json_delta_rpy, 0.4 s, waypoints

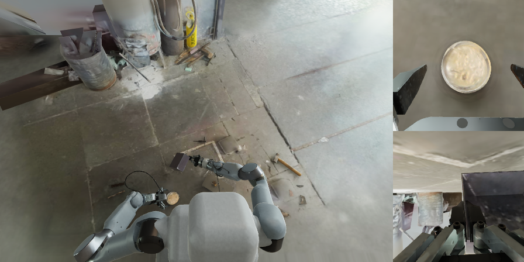R 471 130 79, 40 85 -35, -91 42 0, 4. L 165 247 78, 11 -61 -79, -98 -18 1, 101. Camera 60 58 1499, 41 -1 -91, -1 -100 0

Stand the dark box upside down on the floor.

{"right": {"position": {"x": -2.2, "y": 1.6, "z": -15.3}, "rotation": {"roll": 0.3, "pitch": 0.1, "yaw": -0.3}, "grip": 0.00}, "left": {"rotation": {"roll": 0.0, "pitch": 0.0, "yaw": 0.1}}}
